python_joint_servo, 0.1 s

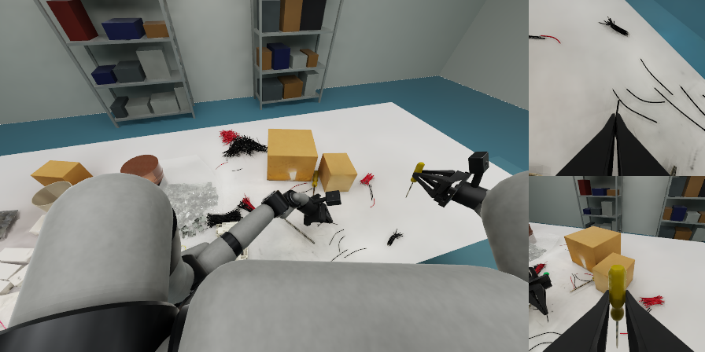R joints -17 99 -56 -100 80 -48 -40, 449 -389 241, 80 58 -18, 59 -81 -1, 17. L joints -1 13 -41 -101 -24 20 -63, 400 -166 53, -14 -79 -60, -99 17 1, 2. Torso joints 670. Base. Camera 61 58 631, 69 1 -73, 2 -100 1
right.servo_j([-0.303, 1.724, -0.972, -1.741, 1.398, -0.836, -0.696])
right.gripper.move(0.017)
left.servo_j([-0.022, 0.222, -0.722, -1.757, -0.421, 0.343, -1.108])
left.gripper.move(0.002)
torso.move(0.670)
base.move(0.000, 0.000, 0.000)

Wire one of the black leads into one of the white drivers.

right.gripper.move(0.000)
left.servo_j([-0.022, 0.222, -0.722, -1.761, -0.421, 0.343, -1.109])
left.gripper.move(0.000)
base.move(0.000, 0.000, 0.001)
